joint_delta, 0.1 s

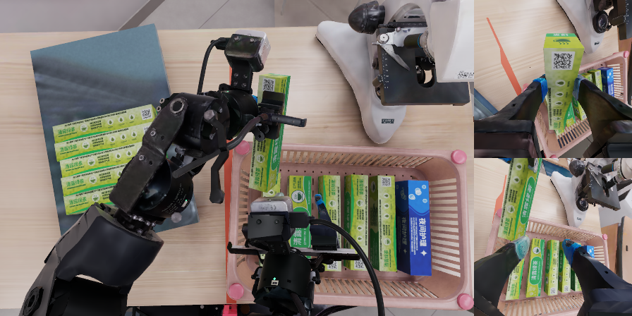R joints -2 5 -34 120 -38 -19 -81, 293 -107 237, 74 -28 -61, -1 -91 41, 47. L joints -64 2 51 41 -65 13 59, 436 -73 217, 32 -48 -82, -31 -87 39, 27. Camera 292 -18 714, 13 -1 -99, -3 -100 0

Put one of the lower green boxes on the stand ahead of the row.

R472550573570588532481499 L475464554514503447507473
